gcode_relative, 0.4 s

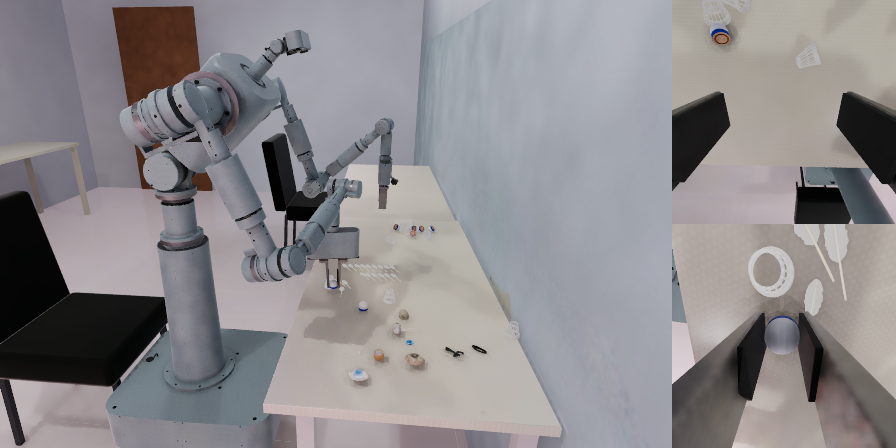R 300 -55 38, 1 0 -100, 99 16 1, 25. L 449 414 160, -2 1 -100, 1 -100 -1, 88. Camera 425 -1216 657, -9 93 -34, 100 10 0

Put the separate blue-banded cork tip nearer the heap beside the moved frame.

T1 G91 G1 X-6.6 Y-2.0 Z0.7 A0.3 B0.3 C-0.4 S18.7
